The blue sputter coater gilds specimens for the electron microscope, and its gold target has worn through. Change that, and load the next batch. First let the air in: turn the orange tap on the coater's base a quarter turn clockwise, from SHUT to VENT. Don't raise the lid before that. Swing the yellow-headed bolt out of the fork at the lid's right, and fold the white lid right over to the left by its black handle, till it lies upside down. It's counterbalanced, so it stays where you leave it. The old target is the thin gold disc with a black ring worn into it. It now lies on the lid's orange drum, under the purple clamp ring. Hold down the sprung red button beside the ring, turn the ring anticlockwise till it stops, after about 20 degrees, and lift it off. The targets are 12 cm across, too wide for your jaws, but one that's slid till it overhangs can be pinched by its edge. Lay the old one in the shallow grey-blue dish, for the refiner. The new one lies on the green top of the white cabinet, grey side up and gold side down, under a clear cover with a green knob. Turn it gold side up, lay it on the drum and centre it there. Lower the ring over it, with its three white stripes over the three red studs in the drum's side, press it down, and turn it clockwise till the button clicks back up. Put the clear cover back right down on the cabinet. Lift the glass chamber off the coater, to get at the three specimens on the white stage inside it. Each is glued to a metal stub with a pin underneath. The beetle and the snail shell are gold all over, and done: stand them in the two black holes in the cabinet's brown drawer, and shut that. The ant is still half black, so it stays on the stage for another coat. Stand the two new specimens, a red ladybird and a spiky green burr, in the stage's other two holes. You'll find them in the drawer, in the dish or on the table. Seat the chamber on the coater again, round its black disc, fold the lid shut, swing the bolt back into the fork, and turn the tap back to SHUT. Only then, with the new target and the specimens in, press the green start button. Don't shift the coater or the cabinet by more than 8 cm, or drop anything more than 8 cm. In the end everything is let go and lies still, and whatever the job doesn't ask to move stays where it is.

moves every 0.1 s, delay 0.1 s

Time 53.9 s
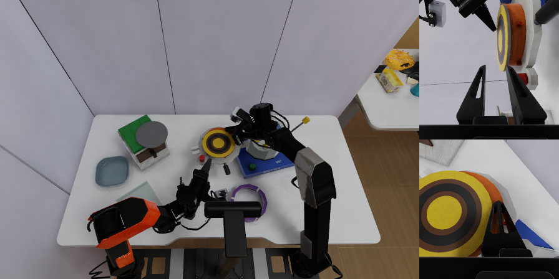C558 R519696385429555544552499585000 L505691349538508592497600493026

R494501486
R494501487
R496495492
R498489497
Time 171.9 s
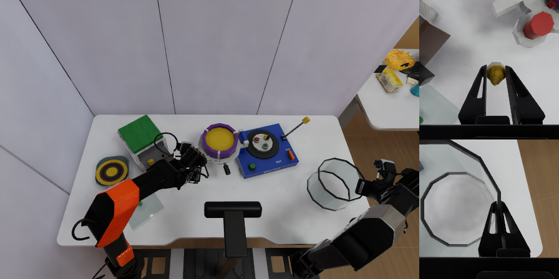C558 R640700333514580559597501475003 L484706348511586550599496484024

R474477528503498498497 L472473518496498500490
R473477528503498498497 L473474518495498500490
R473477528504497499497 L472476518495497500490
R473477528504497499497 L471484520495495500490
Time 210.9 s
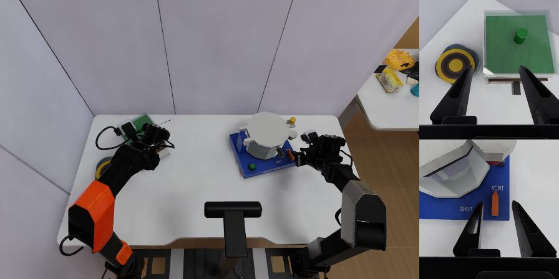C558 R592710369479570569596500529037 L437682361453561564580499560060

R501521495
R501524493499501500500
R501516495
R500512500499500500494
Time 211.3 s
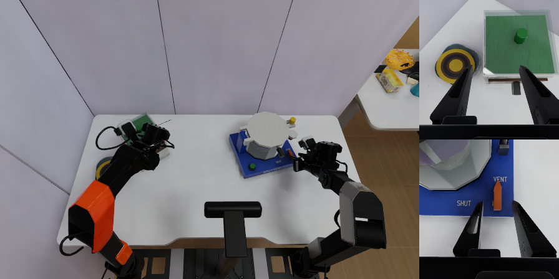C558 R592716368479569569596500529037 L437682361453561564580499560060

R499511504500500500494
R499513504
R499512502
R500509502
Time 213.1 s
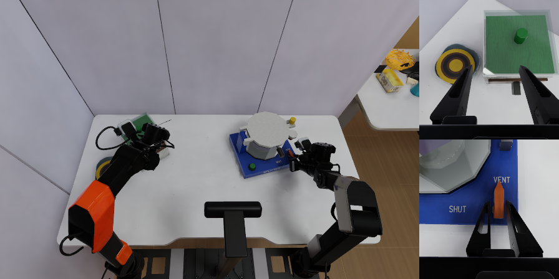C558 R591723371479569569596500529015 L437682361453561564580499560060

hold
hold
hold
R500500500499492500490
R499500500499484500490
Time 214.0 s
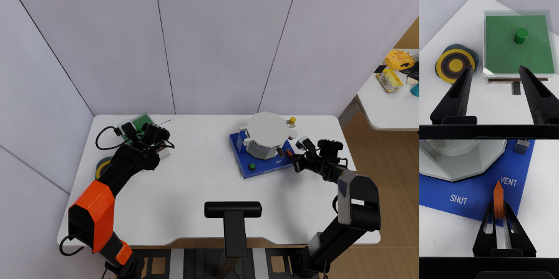C558 R591723371462570560584500554011 L437682361453561564580499560060

R500500500498481499490
R500500499498481499490
R500500500499482498490
R500500500499482498490
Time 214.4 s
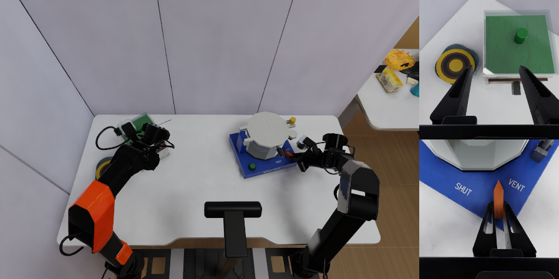C558 R591723371448571547566499575011 L437682361453561564580499560060

R500500500500482497490
R500500499500482497490
R500500500501481496490
R500500500502482496490
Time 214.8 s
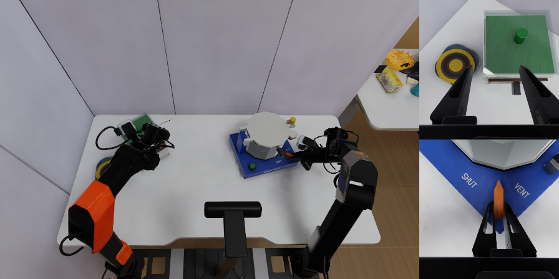C558 R590723370440573532544497590011 L437682361453561564580499560060

R500500500503482496490
R500499501504481495490
R500500500504482495490
R500500500504482495490
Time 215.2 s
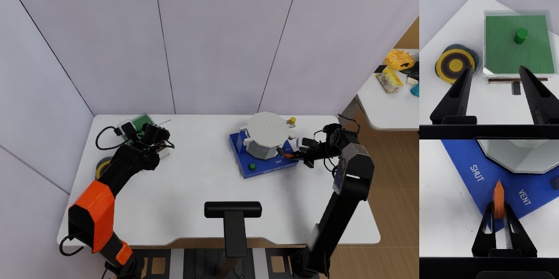C558 R590723370437575519519491598012 L437682361453561564580499560060

R500500500506482495490
R501500501508483495490
R501500501509483495490
R501500501509483495490
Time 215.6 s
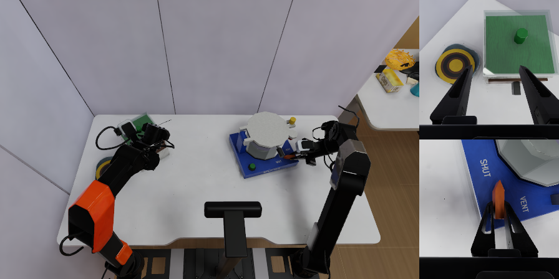C558 R590723370438577511494482598013 L437682361453561564580499560060

R501500501509483495490
R501500501510483495490
R501500502506490497490
R500500501502496499490
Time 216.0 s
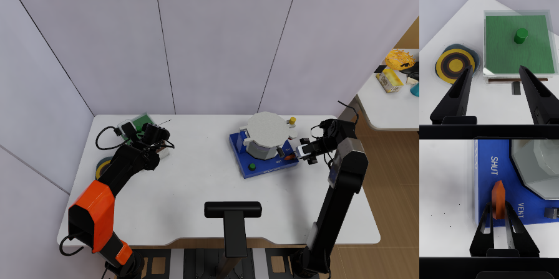C558 R590723369440579506473472592015 L437682361453561564580499560060

hold
hold
hold
R500500501501499499514
R500500501501499499511
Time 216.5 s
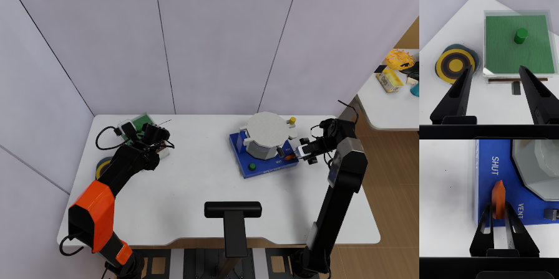C558 R590723369440580506471471591016 L437682361453561564580499560060

R500500501500500500508
hold
hold
hold
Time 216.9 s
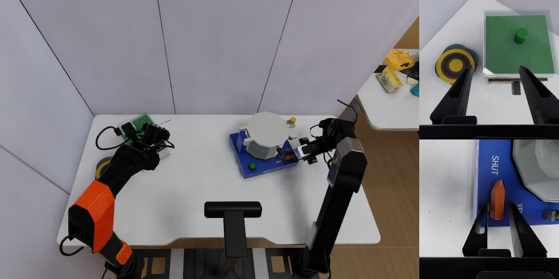C558 R590723370440580506469471590025 L437682361453561564580499560060

R506486498
R511473497
R505476496500508501500
R496486495500516502500
R486493489498518503500
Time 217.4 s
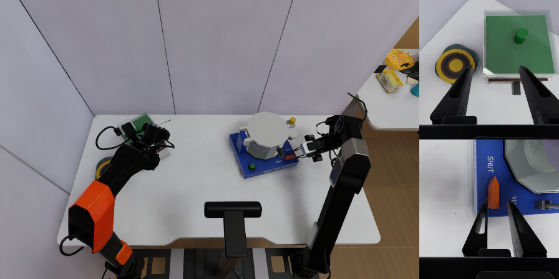C558 R592716369440580510477471593025 L437682361453561564580499560060

R482495487498518504500
R481497487498518504500
R482498486498518504500
R481498486498517504495
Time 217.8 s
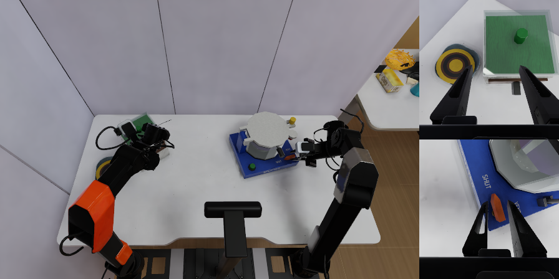C558 R587714366441577525506474596025 L437682361453561564580499560060

R481498486498517503495
R482498487498518503495
R482497486498518503500
R482498486498517503500
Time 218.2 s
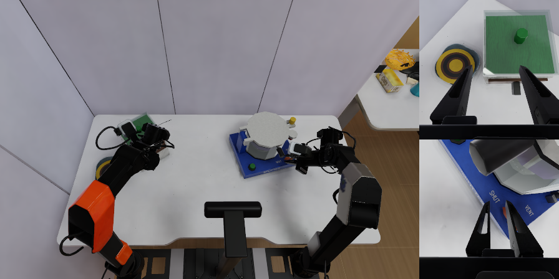C558 R580713362446576538535479591020 L437682361453561564580499560060

R482498487498517503500
R482498487498517503500
R481497487499517503500
R481498487499517503495
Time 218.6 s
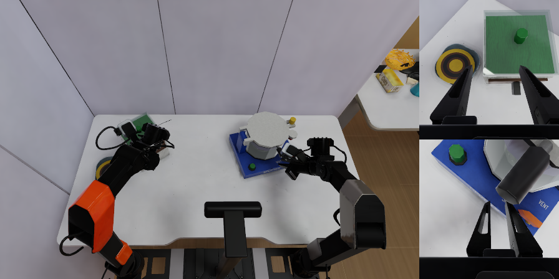C558 R574712358456575549560484579019 L437682361453561564580499560060

R481499488498517503495
R481499490498517503500
R481499492498517503500
R477500495498516503494
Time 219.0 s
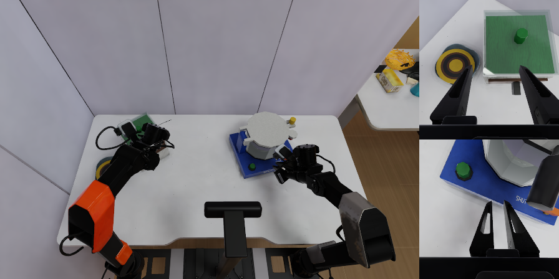C558 R568711354468575558580489558015 L437682361453561564580499560060

R474501498498516503494
R471502504498516503495
R471503508497515503500
R479503506498509502500
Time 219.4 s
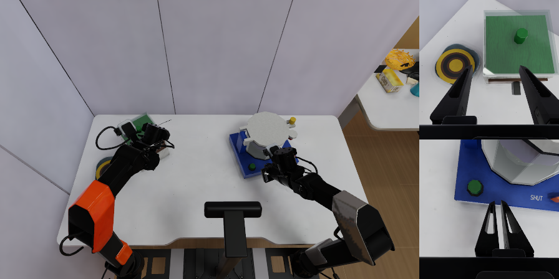C558 R559711355481576563594495535007 L437682361453561564580499560060

R483503506498507501493
R486503506498509501494
R485502506498507501500
R488503504498506501500
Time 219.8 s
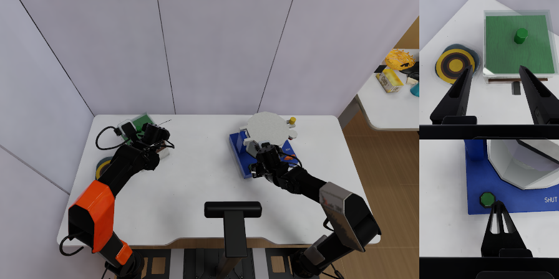C558 R552712357488577563598498522000 L437682361453561564580499560060

R491501504499505501500
R495503502
R498506500
R500508499
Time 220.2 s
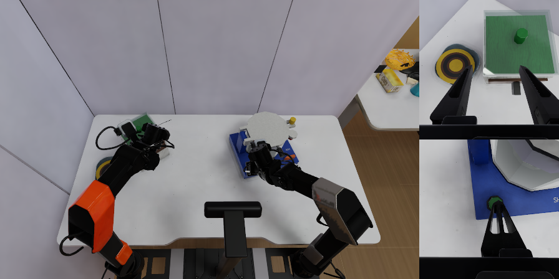C558 R549713359490577562599499517000 L437682361453561564580499560060

R501510499
R501509499
R501506499
R500503499
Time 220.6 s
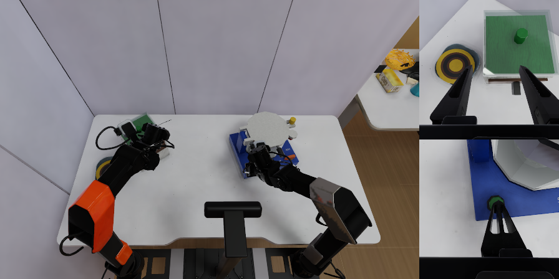C558 R549715359490577562599499517000 L437682361453561564580499560060

R500502499
R501502499
R501502499
hold
hold
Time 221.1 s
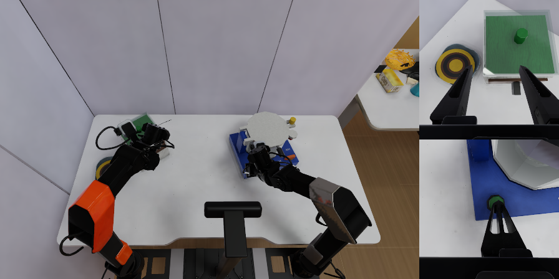C558 R549716358490578562599499517000 L437682361453561564580499560060

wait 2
R500505500
R500511500
R500514500
R500514499
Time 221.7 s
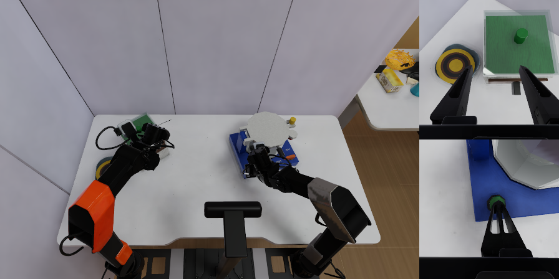C558 R549718359490577563599499517000 L437682361453561564580499560060

R500512499
R500511499
R501510500
R501511499
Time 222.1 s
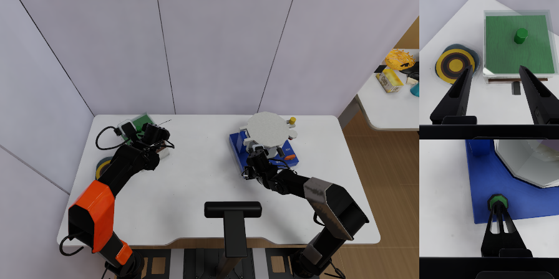C558 R549721359490577563599500517000 L437682361453561564580499560060

R501510498
R501511498
R501514497
R502515496497499498500
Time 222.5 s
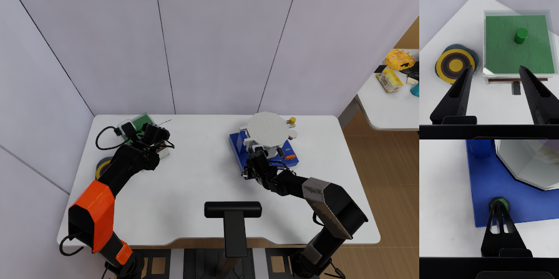C558 R548722360489575565599501516000 L437682361453561564580499560060

R503514495496499497500
R503514494495499497500
R503514494495499497500
R503514494495500497500
R503514494495500497500
R503514494495499497500
R503514494495499497500
R503514494495499497500
R502502496495499497500
R502490497495499497500
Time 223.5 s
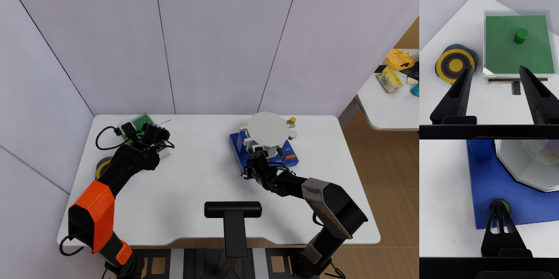C558 R548722360489575566599501516000 L437682361453561564580499560060

R502480497497500498514
R501473498499500500506
R504477491500499500517
R507481484501500501514
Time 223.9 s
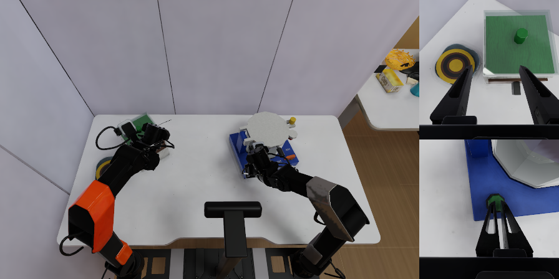C558 R550717358492578562599498516009 L437682361453561564580499560060

R510488479500500501529
R510493480500499500521
R508495483500499500511
R504497489
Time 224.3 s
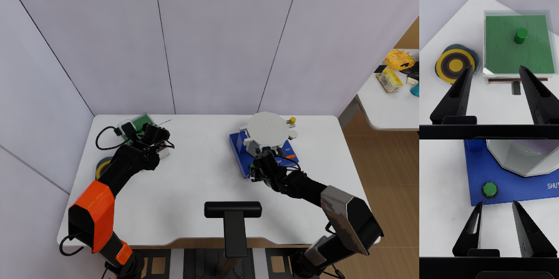C558 R553712352490577563599499516038 L437682361453561564580499560060

R504498491500500499521
R505498491500500499521
R504498490499500500511
R504497491
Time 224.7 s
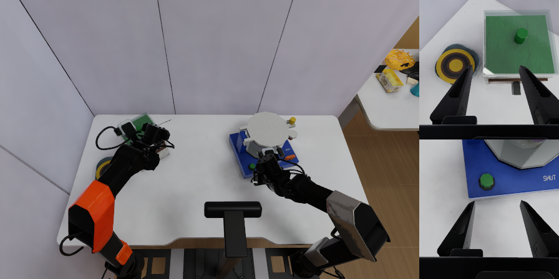C558 R555711349491577563599498516058 L437682361453561564580499560060

R503498492
R503498492
R503498492
R503499495
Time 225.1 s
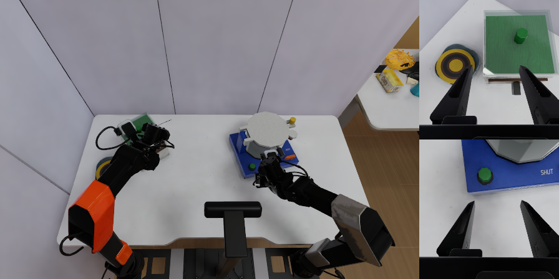C558 R556710346491577563599499516059 L437682361453561564580499560060

R501500497
R501500499
hold
hold
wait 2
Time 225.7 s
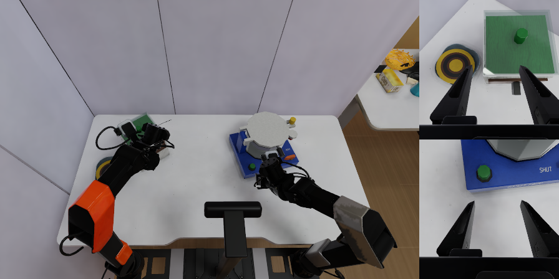C558 R557710345491578562599499516059 L437682361453561564580499560060

hold
hold
hold
hold
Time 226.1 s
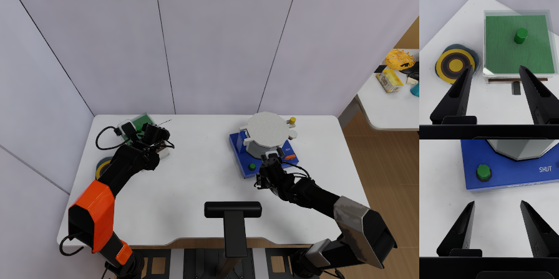C558 R557709345491578562599499516059 L437682361453561564580499560060

hold
hold
hold
hold
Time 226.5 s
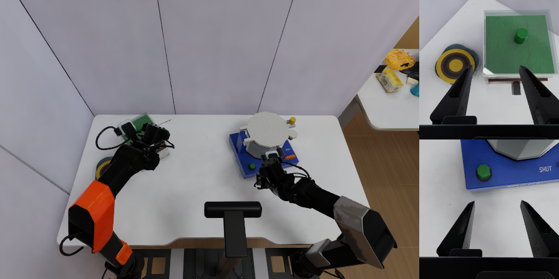C558 R557710345491578562599499516059 L437682361453561564580499560060

done
